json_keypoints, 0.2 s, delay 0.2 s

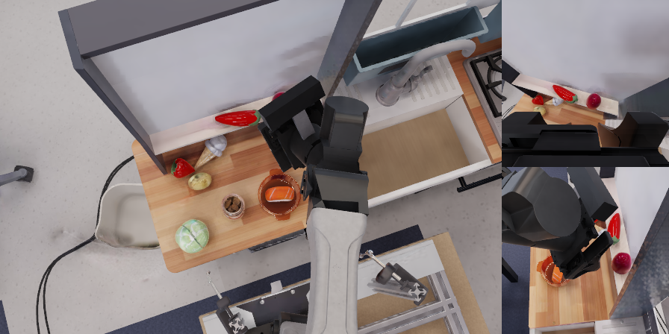R 341 -98 174, 72 16 -67, 29 -95 8, 54. Camera 154 41 966, 19 -7 -98, -29 -96 1
{"arm": {"points": [254.3, -117.3, 254.7, 330.1, -62.4, 170.9, 351.4, -133.2, 176.7]}}

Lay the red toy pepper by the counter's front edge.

{"arm": {"points": [282.1, -97.8, 315.6, 322.1, -46.3, 208.3, 378.9, -84.4, 236.7]}}
